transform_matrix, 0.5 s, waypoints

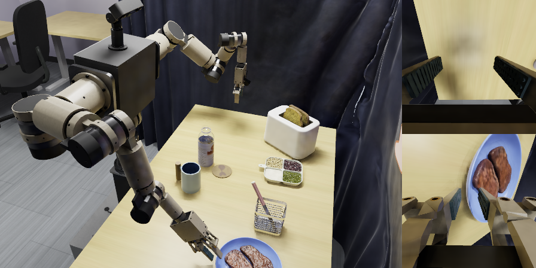R 528 -384 46, 60 6 -80, 80 7 60, 27. L 387 442 175, 0 -3 -100, 2 -100 3, 76. Camera 706 -1010 968, -28 78 -56, 94 34 0
right matrix: -0.088 0.798 0.596 0.528 0.996 0.067 0.057 -0.384 0.006 0.599 -0.801 0.046; gripper: 0.027
left matrix: 1.000 0.018 0.004 0.387 0.018 -0.999 -0.028 0.442 0.003 0.028 -1.000 0.175; gripper: 0.076

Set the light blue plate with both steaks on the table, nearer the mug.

right matrix: -0.088 0.799 0.595 0.538 0.996 0.067 0.058 -0.383 0.007 0.598 -0.801 0.031; gripper: 0.026
